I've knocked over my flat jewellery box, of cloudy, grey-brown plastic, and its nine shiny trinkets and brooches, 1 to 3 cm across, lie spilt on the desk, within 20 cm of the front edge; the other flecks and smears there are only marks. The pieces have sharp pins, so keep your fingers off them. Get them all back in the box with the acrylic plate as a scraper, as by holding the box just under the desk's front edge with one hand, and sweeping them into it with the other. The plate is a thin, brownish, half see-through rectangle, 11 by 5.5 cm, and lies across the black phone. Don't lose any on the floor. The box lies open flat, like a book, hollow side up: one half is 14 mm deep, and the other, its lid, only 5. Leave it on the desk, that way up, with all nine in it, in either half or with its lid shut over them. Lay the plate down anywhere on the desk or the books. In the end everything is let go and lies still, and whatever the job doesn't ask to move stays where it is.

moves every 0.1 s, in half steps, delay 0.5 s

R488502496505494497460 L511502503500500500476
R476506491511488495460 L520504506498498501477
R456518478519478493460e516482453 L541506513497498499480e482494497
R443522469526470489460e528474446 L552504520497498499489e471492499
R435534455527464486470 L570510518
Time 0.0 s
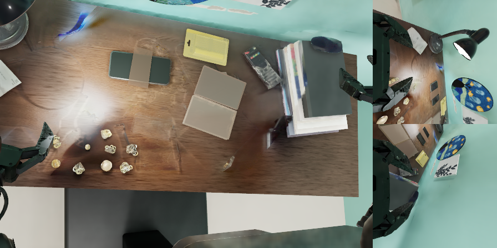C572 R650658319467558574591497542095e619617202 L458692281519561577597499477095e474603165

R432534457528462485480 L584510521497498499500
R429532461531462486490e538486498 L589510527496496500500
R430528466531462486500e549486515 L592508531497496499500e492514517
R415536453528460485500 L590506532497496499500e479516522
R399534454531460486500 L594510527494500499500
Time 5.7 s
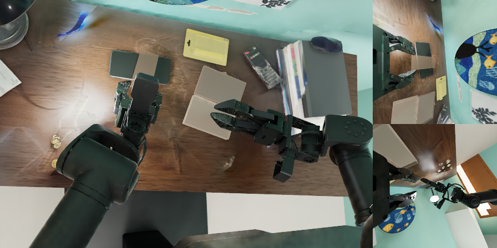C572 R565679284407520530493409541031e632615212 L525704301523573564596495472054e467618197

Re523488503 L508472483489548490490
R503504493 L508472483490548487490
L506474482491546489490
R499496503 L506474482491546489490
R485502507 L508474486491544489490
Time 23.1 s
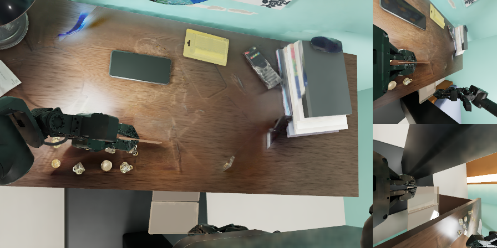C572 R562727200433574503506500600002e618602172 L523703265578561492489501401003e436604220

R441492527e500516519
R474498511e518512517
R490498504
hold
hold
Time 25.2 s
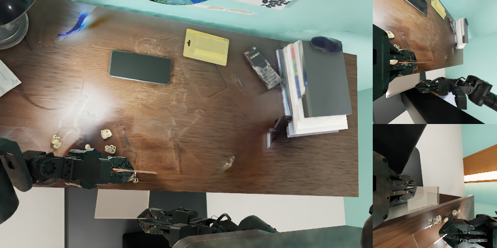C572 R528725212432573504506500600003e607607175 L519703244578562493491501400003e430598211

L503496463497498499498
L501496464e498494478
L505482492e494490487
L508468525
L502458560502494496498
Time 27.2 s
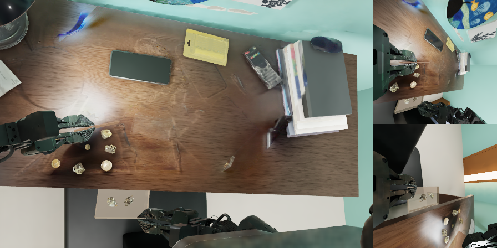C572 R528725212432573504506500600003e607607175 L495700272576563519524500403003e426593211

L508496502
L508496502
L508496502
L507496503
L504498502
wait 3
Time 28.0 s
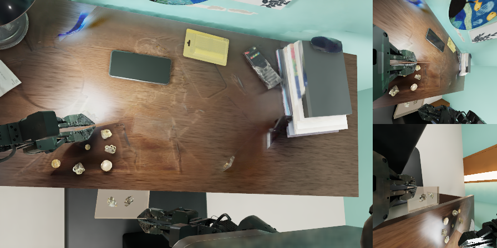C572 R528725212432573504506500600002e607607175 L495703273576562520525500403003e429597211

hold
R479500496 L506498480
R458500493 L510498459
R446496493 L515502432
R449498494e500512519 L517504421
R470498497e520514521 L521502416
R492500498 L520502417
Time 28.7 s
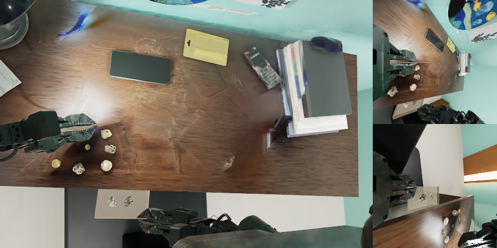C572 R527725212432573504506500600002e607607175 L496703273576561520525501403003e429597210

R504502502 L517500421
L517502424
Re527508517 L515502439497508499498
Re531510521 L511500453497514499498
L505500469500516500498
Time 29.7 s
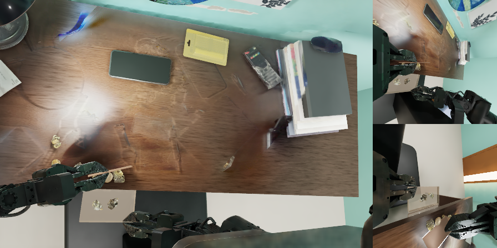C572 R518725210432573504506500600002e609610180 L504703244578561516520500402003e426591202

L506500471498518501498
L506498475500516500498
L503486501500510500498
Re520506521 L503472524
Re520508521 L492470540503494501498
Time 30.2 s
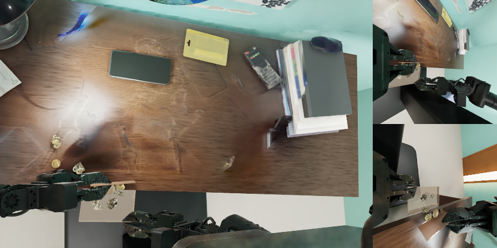C572 R518725211432573504506500600002e612611182 L506703236579561503503500400003e426591203

L481470545503490501498
L463482532500474500498
L453492527500458500498
L442500509497452502498
Re515506517 L436502511497450502498
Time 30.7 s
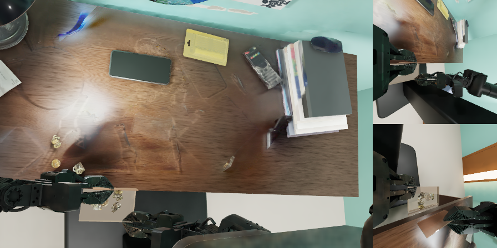C572 R518725210432573504506500600002e613612184 L507700236579561496495500400003e425590203

Re515506517 L435502512498450501498
L434502510498450501498
L434502510498450501498
L435502512498450501498e508492463
L436502514497448499498e511496460
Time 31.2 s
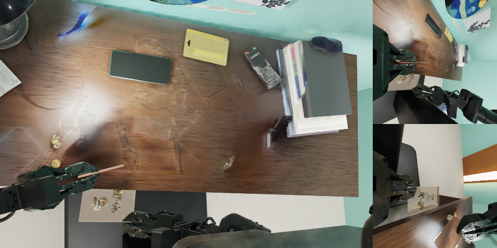C572 R518725210432573504506500600002e614612185 L497696246576561523529501404003e421583201

L437502515497448499498
Re511504514 L440502513498450501498
Re511504514 L444498516500452500498
L460500511499462498498
L470504509500470500498
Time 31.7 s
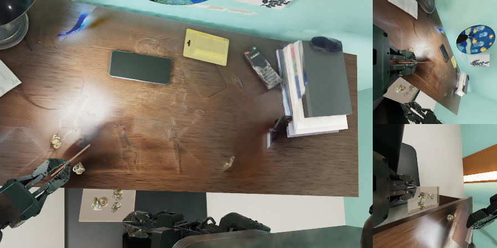C572 R518725210432573504506500600002e616613187 L480696251556561556570501429003e421579195

L483514506502482499498
L490524504500494500498
L490532504
L498534504
Re507504512 L500522500
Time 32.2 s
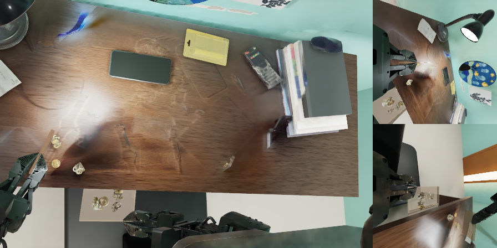C572 R518725211432573504506500600002e617613189 L465696255529562573593500463003e424580188

Re507504512 L498506501
Le505502492
Le506502491
hold
hold
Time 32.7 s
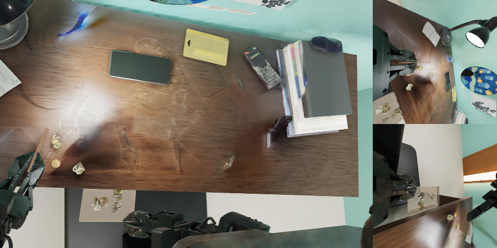C572 R518725210432573504506500600002e617613189 L463703256524562575595500469003e429585185

hold
hold
hold
hold
hold
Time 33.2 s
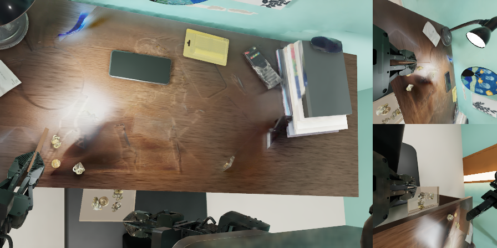C572 R518725211432573504506500600002e618614190 L463703256524562575595500469003e430586184

L520500495
L539502488
L557502482
L561502477
L565500476
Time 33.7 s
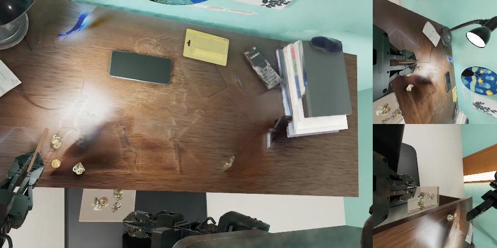C572 R518725210432573504506500600002e618614190 L463703256524562575595501468003e430586183

L563500476
L564500477
L564502477
L556500480e529512475
L546500483e526510477
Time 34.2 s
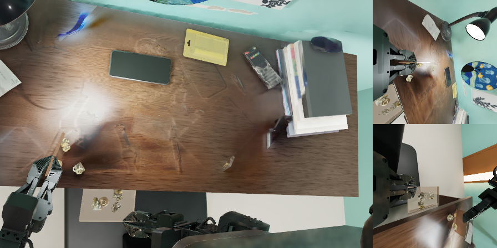C572 R518725210432573504506500600002e618614190 L474703253524562575595501468003e433588181

L521500492
L506500499
hold
hold
L512500493500522500498
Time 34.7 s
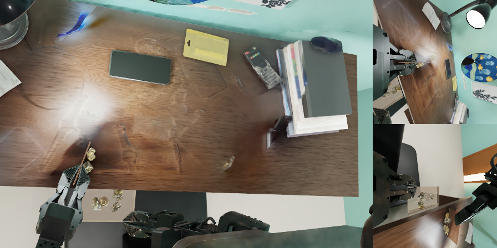C572 R518725210432573504506500600002e618614190 L489703248525562575595501468003e438590176

L523500488500544500498
L517502490501554502498
L517502490500554500498
L514502489500552500498
L513500490503550501498
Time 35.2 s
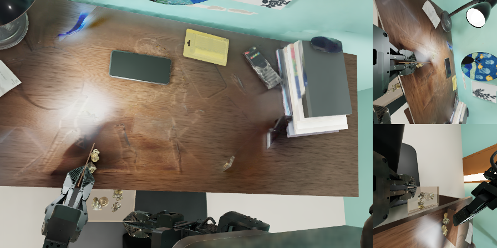C572 R518725210432573504506500600002e618614190 L492703247527562574594500465003e438590176

L509500488503548501498
L507500489501544502498
L505500490501544502498
L504500488500544500498
L502500487500544500498
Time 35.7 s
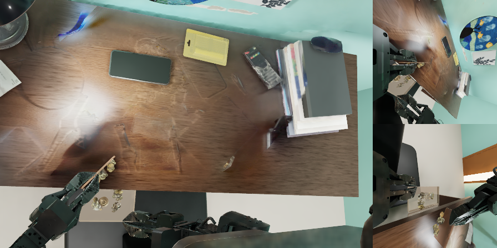C572 R518725211432573504506500600002e618614190 L498703243558562553568499426003e430588186

L501500490503546501498
L501500490503544501498e503516524
L498500489503544501498e506518525
L500498493502530499498
L498500497502516499498
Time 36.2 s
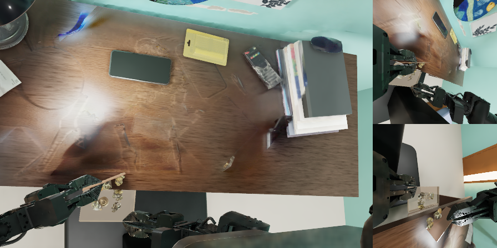C572 R518725211432573504506500600002e618614190 L500703237575562524531499405003e426588195

L501500490500508500498
hold
hold
hold
hold
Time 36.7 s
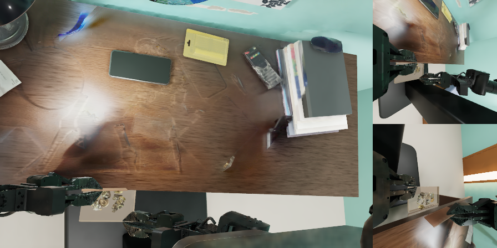C572 R518725210432573504506500600002e618614190 L501703233579562497497500400003e426591201

R522502494 L499492517504500500498
R542502488 L500480535509500499498
R575506477 L502478557521500499498
R593506471 L503480571529500498498
R606508466 L506490574540500497498
R607508465 L505500577547500497498
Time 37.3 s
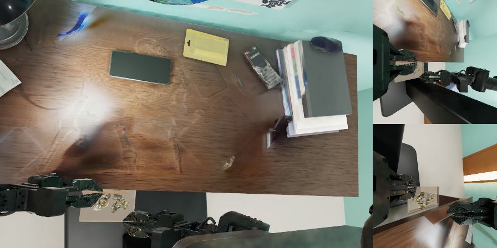C572 R518725211432573504506500600002e619613190 L501703233579561496494500400003e426591202

R607508465 L502512569547498497498
R610510465 L501514567546498498498
R610508465 L502516553538498498498
R610508465 L500514547536498497498
R610508465 L500518538531498497498
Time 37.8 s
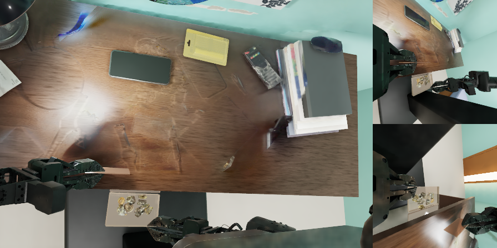C572 R537725206431572505506500600002e631608189 L502699247580560511493526404003e427592203

R608508466 L501518532527498498498
R608508466 L501510521515498498498
R611510467e511492503 L502504508
R604510467e502500503
R598510465
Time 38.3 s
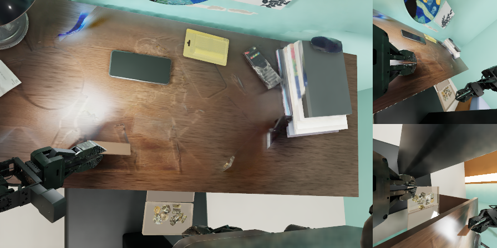C572 R563726198431572505506500600002e642602191 L502703259581550532495560420003e433601205

R578508447
R565508441
R544496438
R535486443
R520452460
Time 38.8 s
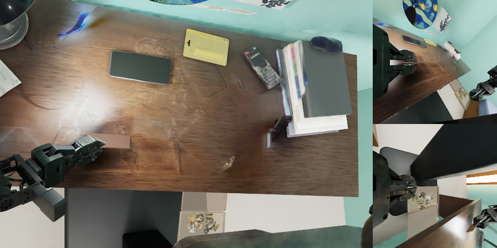C572 R589727190431573504506500600002e645600193 L502705263581546537496567426003e437604207

R511428472
R506442480
R506476480
R500496493
hold
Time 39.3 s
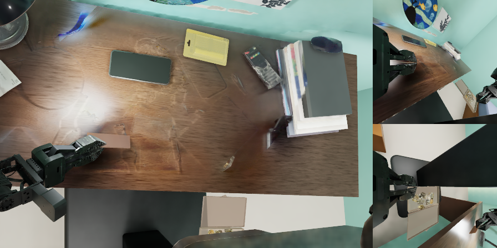C572 R602726178432573505506499600002e643603194 L502705263581546537496567426003e437604207

hold
hold
hold
hold
hold
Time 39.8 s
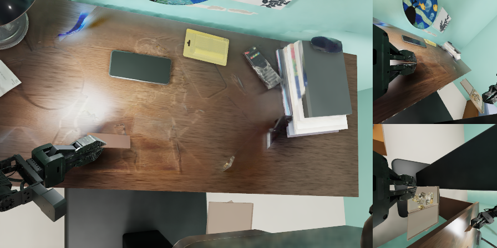C572 R602717175432573504506500600002e652592189 L502705263581546537496567426003e437604207

hold
R499500503e499500498
R493502507503498501499e492504491
R486504511505498504499e480510482
R481504511505502504499e469514472
R493506504e466510467
R501502490e466506464
R506502480496504498499e468504468
R508502479495506496499e475500471
R505498485496506498499e483500480
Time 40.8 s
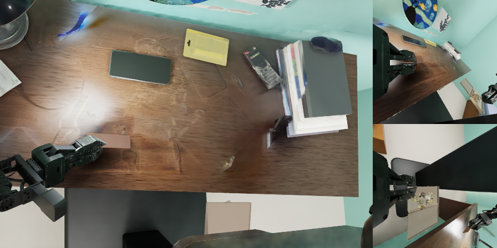C572 R601718176431572504504498600002e650593187 L502705263581546537496567426003e437604207

R499498491e492500491
hold
hold
hold
hold
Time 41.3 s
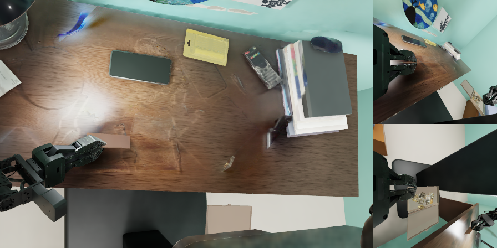C572 R602718172432573504505500600002e643594180 L502705263581546537496567426003e437604207

R497480502 L500500500500500500514
R496462505 L500500500500500500514
R500440507501498502499 L488498496500500500512
R497430511 L478498490500500500505
R496446524 L467500488
R492464533 L466500486
R489484570 L467492488
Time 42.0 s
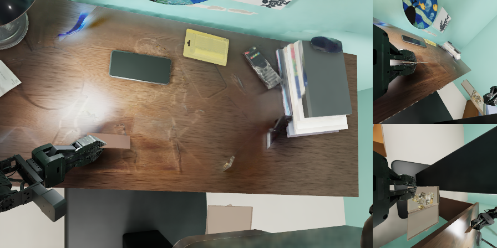C572 R602716173432573504507500600002e643591177 L502705263581546537496567426007e437604207

R486494595 L468484489
R482500612 L468462487
R479500616 L468444489
R479500619 L472452489
R480500620 L479466489
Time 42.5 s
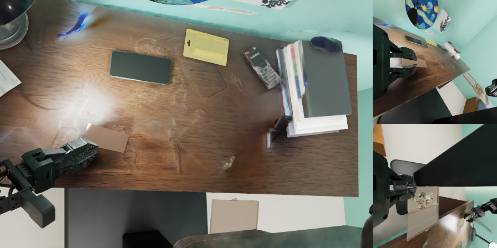C572 R600705180431573504506501600002e648579171 L497705260581546537496567426015e435602207

R481502622 L490482495
R479500623 L496494500
R481500608 L499498506
R484502592 L499498506
R488510561 L499498506
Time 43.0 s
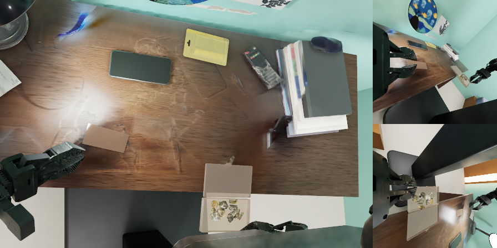C572 R595705206432573503506502600003e649581175 L490695257581546537496567426015e428594204

R491514543 L497498507
R497520523 L498500504
R499520517
R499512510
R500504507
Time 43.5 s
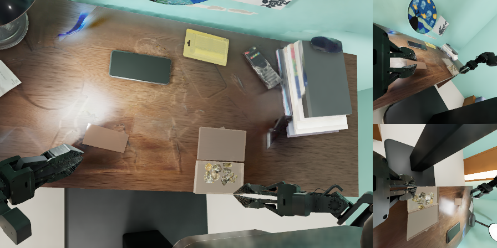C572 R592706230432573503506501600003e649589182 L489694256581546536496567426015e426592203

hold
hold
hold
hold
R498500501502500499514
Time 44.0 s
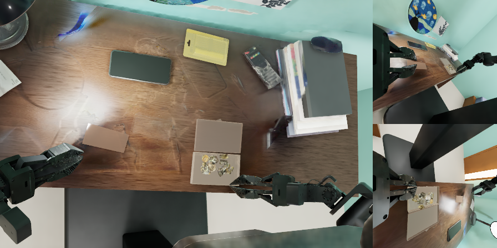C572 R591709235431573504506500600003e647594185 L489694256581546537496567426015e426592203

R498500501500500500508
R500500500500500500505
hold
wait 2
R503480501
R507460500
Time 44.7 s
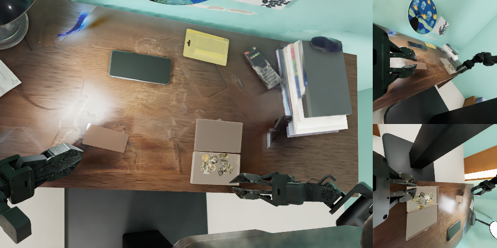C572 R591709235431573504506500600009e647593185 L489694256581546537496567426015e426592203

R514440496
R521430492
R520438490
R517452490
R509476492
R506492494
R502500496
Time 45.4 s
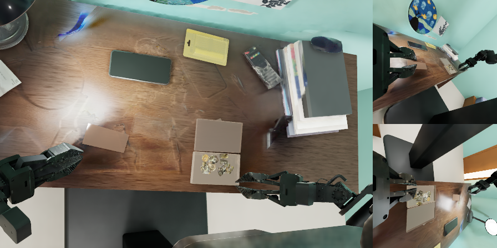C572 R592700236431573505506499600009e651588182 L489694256581546537496567426015e426592203

R499500498
hold
hold
hold
hold
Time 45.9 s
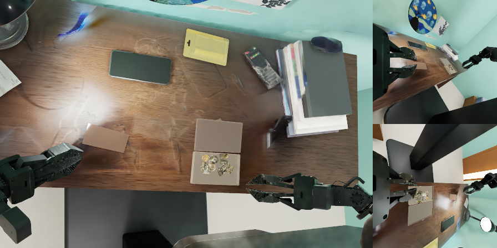C572 R595692235432573504506499600009e654580180 L489694256581546537496567426015e426592203

hold
hold
hold
hold
hold
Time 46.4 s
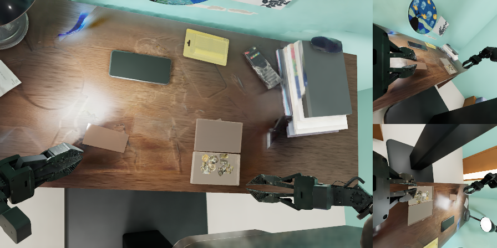C572 R595692235432573504506499600009e654580180 L489694256581546537496567426015e426592203

hold
hold
hold
hold
hold
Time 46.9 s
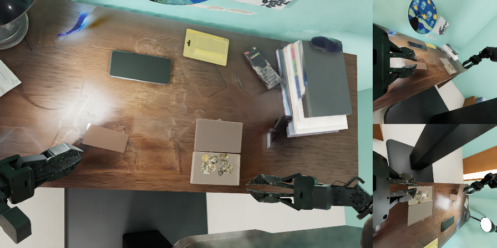C572 R595692235432573504506499600009e654580180 L489694256581546537496567426015e426592203

done
